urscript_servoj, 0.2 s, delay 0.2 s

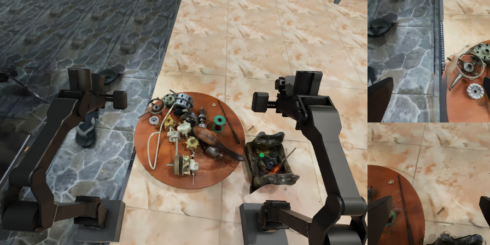R joints 0 70 74 -44 -1 0, 352 -311 292, 77 1 -63, 0 -100 -2, 85. L joints -3 76 70 -34 1 0, 389 283 252, 76 -7 -65, -8 -100 1, 86. Camera -100 -8 823, 55 1 -84, 2 -100 0
servoj([-0.0058, 1.2136, 1.2989, -0.7717, -0.0138, 0.0084]) # right
rq_move(2) # right
servoj([-0.0590, 1.3287, 1.2265, -0.5987, 0.0218, 0.0032]) # left
rq_move(1) # left

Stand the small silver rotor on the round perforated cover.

rq_move(0) # right
servoj([-0.2323, 1.6617, 1.0796, -0.1980, 0.0611, 0.0561]) # left
rq_move(0) # left
